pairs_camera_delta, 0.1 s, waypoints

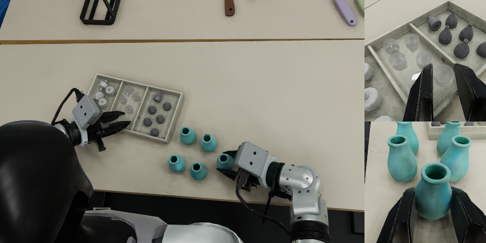R 89 86 737, -78 -14 60, 38 -88 28, 29. L -136 -6 803, 82 -29 50, 52 75 -42, 19. Camera 742, -18 -37 -91

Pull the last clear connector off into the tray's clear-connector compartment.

R: position x=+1 y=+3 z=+2 rotation rx=-1.0 ry=+0.5 rz=+0.9 grip=-29 | L: position x=-1 y=+1 z=+2 rotation rx=-0.1 ry=+0.1 rz=-0.5 grip=-19
